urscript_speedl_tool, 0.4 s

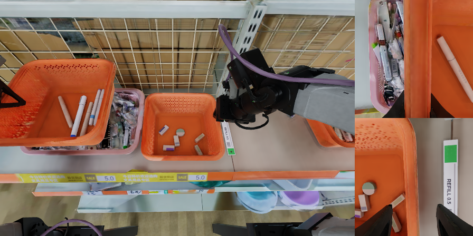R 149 428 279, -18 92 35, 98 19 1, 42. L -402 331 250, 20 91 36, 97 -23 4, 13. Camera 553, 1 85 53, 100 -1 0

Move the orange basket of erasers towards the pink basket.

speedl(in_tool([-0.028, 0.052, 0.066, -0.17, 0.00, -0.10]), a=5) # right
rq_move(106) # right
speedl(in_tool([0.000, 0.000, 0.000, 0.00, 0.00, 0.00]), a=5) # left
rq_move(255) # left
